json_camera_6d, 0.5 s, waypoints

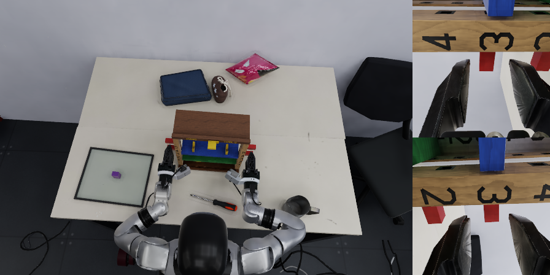R 165 71 1029, 7 -90 43, 2 -43 -90, 36. L -136 46 1032, 8 -91 42, 0 42 91, 35. Camera 1096, 2 -42 -91
{"right": {"position": [0.165, 0.071, 1.029], "rotation": [-0.997, -0.071, 0.010, 0.021, -0.428, -0.903], "gripper": 0.036}, "left": {"position": [-0.136, 0.046, 1.032], "rotation": [0.997, 0.078, -0.031, -0.005, 0.418, 0.908], "gripper": 0.035}}

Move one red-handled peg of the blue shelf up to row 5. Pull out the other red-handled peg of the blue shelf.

{"right": {"position": [0.168, 0.034, 1.043], "rotation": [-0.997, -0.072, 0.009, 0.022, -0.419, -0.908], "gripper": 0.036}, "left": {"position": [-0.137, 0.011, 1.048], "rotation": [0.996, 0.082, -0.022, -0.014, 0.417, 0.909], "gripper": 0.034}}
